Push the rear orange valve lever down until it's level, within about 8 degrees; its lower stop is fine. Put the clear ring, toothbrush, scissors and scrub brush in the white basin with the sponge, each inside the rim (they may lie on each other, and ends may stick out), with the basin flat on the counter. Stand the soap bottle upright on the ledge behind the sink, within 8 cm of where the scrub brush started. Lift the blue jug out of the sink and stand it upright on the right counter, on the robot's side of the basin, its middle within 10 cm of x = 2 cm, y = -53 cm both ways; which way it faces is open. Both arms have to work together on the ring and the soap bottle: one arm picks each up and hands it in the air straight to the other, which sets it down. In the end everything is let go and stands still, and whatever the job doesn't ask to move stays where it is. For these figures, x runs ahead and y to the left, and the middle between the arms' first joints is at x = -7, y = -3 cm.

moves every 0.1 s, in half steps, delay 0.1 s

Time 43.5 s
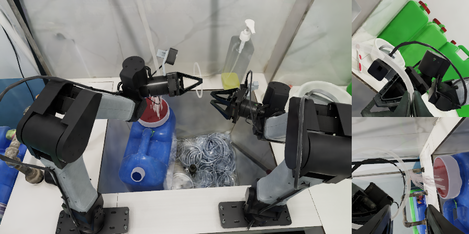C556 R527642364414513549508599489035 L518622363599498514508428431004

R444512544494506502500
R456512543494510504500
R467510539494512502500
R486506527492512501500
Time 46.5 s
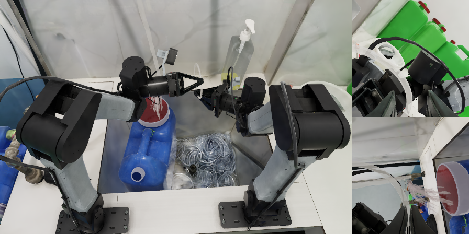C556 R515645372415514550508599487005 L518621362599497513507428431031

R574492508500500494496 L398510496493470511500
R578482506503496490496 L365516501488444523500
R574464508511492483496 L361512511493424532500
R571454510520492478496 L365506529503410536500
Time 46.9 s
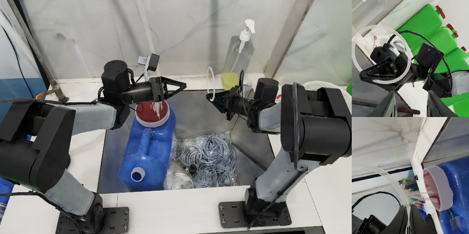C556 R530650372418525551509595470005 L500624359594511534529421446031

R574454508524492470496 L370518542503404542500
R578458508527494466496 L365532551494398544500
R596462510526496454496 L355536557490394547500
R614466509524500446496 L349538554488390547500
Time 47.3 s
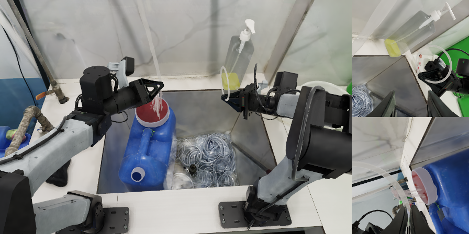C556 R542648369421538548520590461005 L482626362564531570565429472031

R642474507522502428496 L344534550486390549500
R660484501519502413496 L342522545486392549500
R673496494512500405496 L334506545488390547486
R678504486504500402496 L330498545490390547486
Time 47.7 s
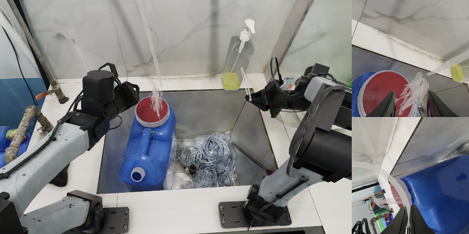C556 R561646367437558551542581460005 L463633366519550584584447513028

R680506480494498405496 L327510536488390547483
R683506475485496411496 L323514528486390547490
R685502475476492424496 L318512521488390549488
R685506475465490437496 L310508519490390549494
